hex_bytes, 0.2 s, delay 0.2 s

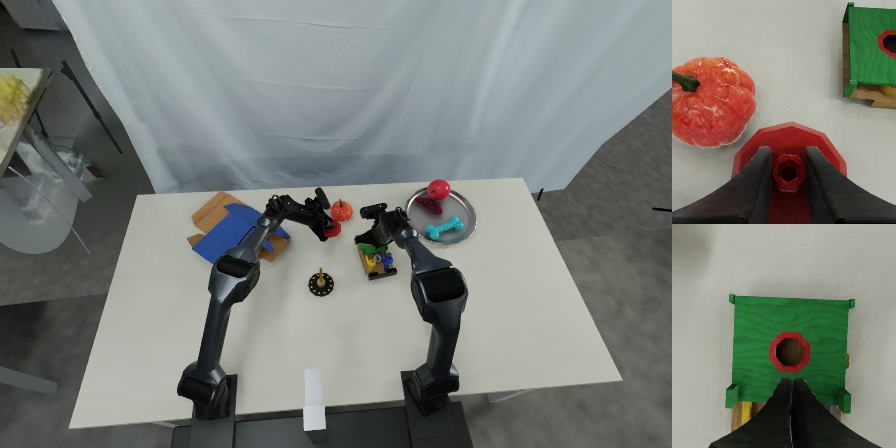R 156 964 584, -7 95 29, 97 0 25, 0. L 7 976 656, 65 72 24, 34 0 -94, 18. Camera 1054, 2 83 56, 100 -3 0

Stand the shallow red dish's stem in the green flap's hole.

8B96E674A9717A2A2B79482F7E771777389F5BADA1
